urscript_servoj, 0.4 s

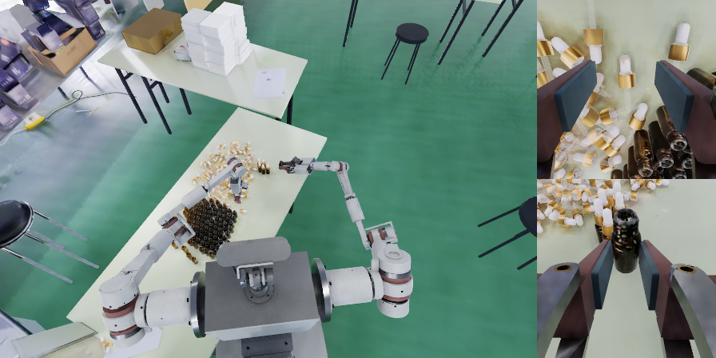R joints 137 -72 -110 -61 67 64 -49, 704 -165 99, 50 65 -58, 79 -61 0, 21. L joints -138 -97 150 -69 -38 100 39, 567 78 58, -1 0 -100, -99 13 0, 49. Camera -156 -25 1334, 54 -4 -84, -11 -99 -2
servoj([2.3940, -1.2642, -1.9186, -1.0724, 1.1625, 1.1221, -0.8496]) # right
rq_move(185) # right
servoj([-2.4021, -1.6868, 2.6146, -1.2048, -0.6580, 1.7439, 0.6740]) # left
rq_move(97) # left

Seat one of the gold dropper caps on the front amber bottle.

rq_move(209) # right
servoj([-2.3761, -1.7160, 2.5794, -1.1784, -0.6008, 1.7428, 0.6436]) # left
rq_move(164) # left
